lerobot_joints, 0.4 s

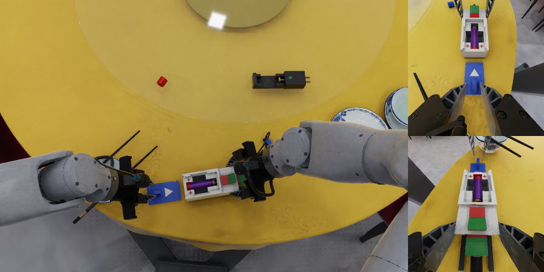R joints 4 -58 -65 -89 56 -18 24, 319 -100 31, -14 57 -81, 97 24 0, 62. L joints 35 -26 10 -115 -40 29 -15, 275 95 42, 12 -49 -86, -97 -23 0, 25. Camera 130 -48 940, 31 3 -95, 8 -100 0
{"right_j1.pos": 4.3, "right_j2.pos": -58.0, "right_j3.pos": -65.4, "right_j4.pos": -88.8, "right_j5.pos": 56.3, "right_j6.pos": -18.0, "right_j7.pos": 23.8, "right_grip.pos": 75, "left_j1.pos": 35.5, "left_j2.pos": -26.1, "left_j3.pos": 9.8, "left_j4.pos": -114.9, "left_j5.pos": -39.7, "left_j6.pos": 28.8, "left_j7.pos": -15.1, "left_grip.pos": 30}

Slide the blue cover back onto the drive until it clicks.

{"right_j1.pos": 4.3, "right_j2.pos": -58.0, "right_j3.pos": -65.4, "right_j4.pos": -88.8, "right_j5.pos": 56.3, "right_j6.pos": -18.0, "right_j7.pos": 23.8, "right_grip.pos": 60, "left_j1.pos": 36.3, "left_j2.pos": -27.0, "left_j3.pos": 10.3, "left_j4.pos": -113.4, "left_j5.pos": -39.4, "left_j6.pos": 27.9, "left_j7.pos": -14.7, "left_grip.pos": 31}
